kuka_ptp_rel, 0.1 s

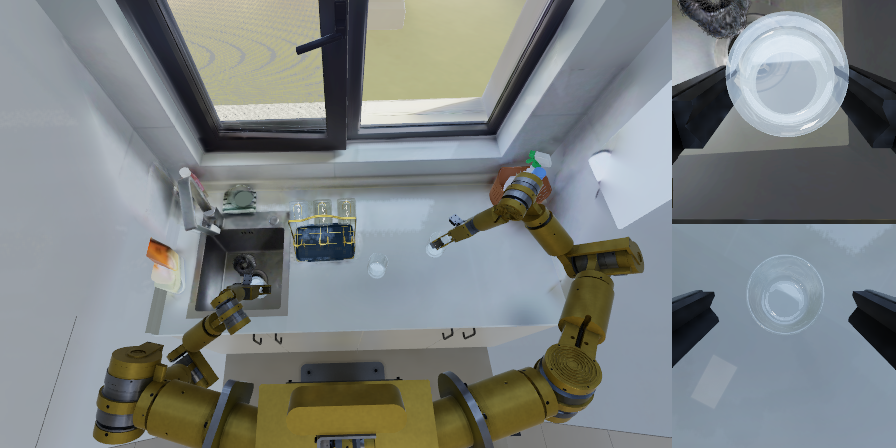R joints -24 37 52 -103 73 111 22, 479 -356 122, 24 13 -96, 50 -87 1, 86. L joints 67 83 -48 -117 -2 117 -53, 387 316 -70, 36 -1 -93, -7 -100 -1, 66. Camera 8 2 1189, 45 1 -89, -3 -100 -2

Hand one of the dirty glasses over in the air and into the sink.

R: GRIP(88.4)
L: PTP_REL {A1 1.60, A2 0.27, A3 0.25, A4 2.29, A5 1.61, A6 -2.56, A7 -0.55}
L: GRIP(26.0)
